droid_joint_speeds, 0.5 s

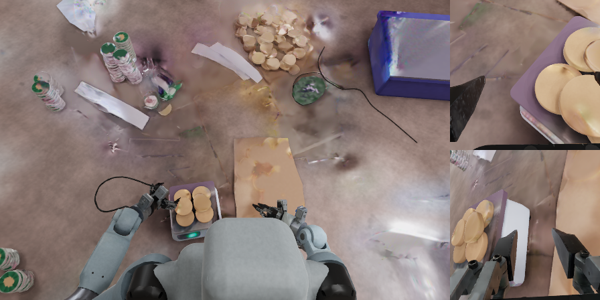R joints -97 64 28 106 44 -30 -25, 306 -119 186, 54 65 -53, 24 -73 -64, 38. L joints 99 -40 -34 -111 -21 20 24, 367 267 226, 58 -42 -70, -64 -76 -8, 101. Camera 23 45 1485, 40 -1 -92, -1 -100 1

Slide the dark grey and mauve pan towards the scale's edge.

[1.01, 0.05, -0.76, -1.49, 0.42, -0.17, -1.13, 0.71, -0.46, 0.46, 0.48, 0.47, 0.34, -0.50, 0.79, 0.00]
